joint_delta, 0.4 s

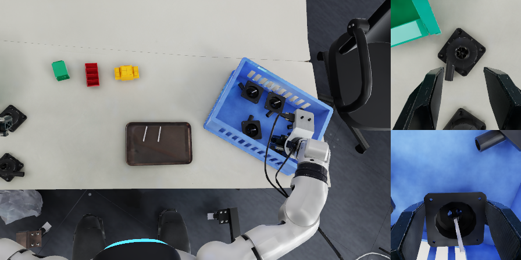R joints -69 -81 73 48 87 59 20, 267 -401 48, 27 -6 -96, -28 -96 -1, 53. L joints -60 67 -26 27 -52 76 -14, 337 305 71, 41 -2 -91, -6 -100 0, 39. Camera 141 3 860, 20 -19 -96, -6 -98 18

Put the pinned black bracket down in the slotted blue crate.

R500501505506491501503459 L500500500500500500500502
